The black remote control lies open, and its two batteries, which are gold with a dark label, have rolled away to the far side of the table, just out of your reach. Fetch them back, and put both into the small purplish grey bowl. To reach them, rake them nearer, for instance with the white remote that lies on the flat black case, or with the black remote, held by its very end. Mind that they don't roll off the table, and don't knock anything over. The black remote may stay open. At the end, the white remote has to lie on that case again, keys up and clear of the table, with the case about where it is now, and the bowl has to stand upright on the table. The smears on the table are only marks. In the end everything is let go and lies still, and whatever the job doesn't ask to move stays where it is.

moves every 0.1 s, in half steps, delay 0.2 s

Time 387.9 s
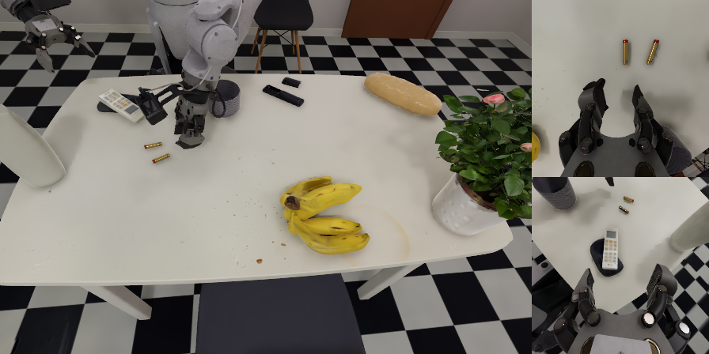C553 R389602411562562453444494418099e308499466 L459622370467591476442500581044e500555460

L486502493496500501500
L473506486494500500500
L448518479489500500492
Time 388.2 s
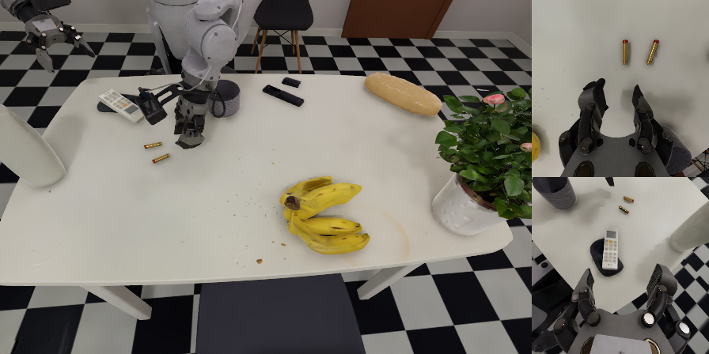C553 R389602411562562453444494418099e308499466 L458622369467591475442501581044e500554460

L432526469485500501492
L444536480489502500492
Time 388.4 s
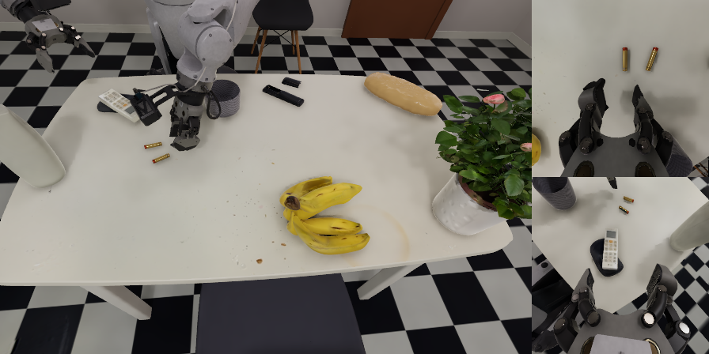C553 R389602411562562453444494418099e308499466 L455623367467590472441503581042e498554459

L463540484
L486530493
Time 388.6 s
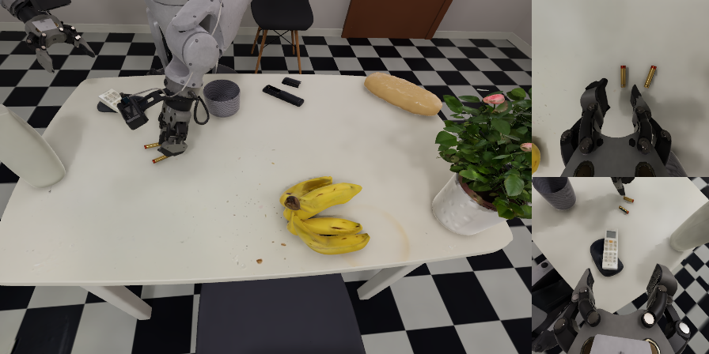C553 R389602411562562453444494418099e308499466 L448626364466588467442507581036e494552457

L494516498
L499508497498500499467
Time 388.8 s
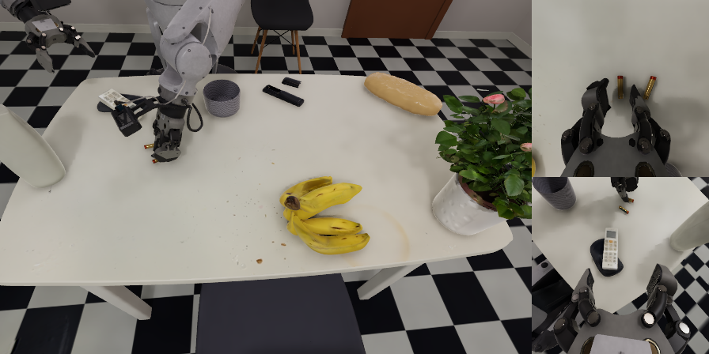C553 R389602411562562453444494418099e308499466 L444630363466588467442508581033e491550455

L500504500498500499467
L500502500500500500481
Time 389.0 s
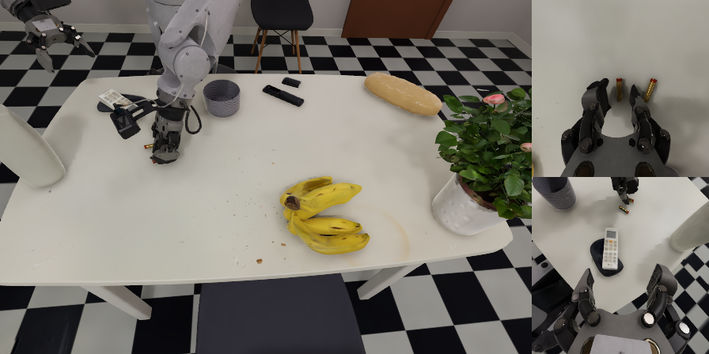C553 R389602411562562453444494418099e308499466 L444631363466588467442508581027e490548454

L502502501500500500493e508496496
L503502499500500500493
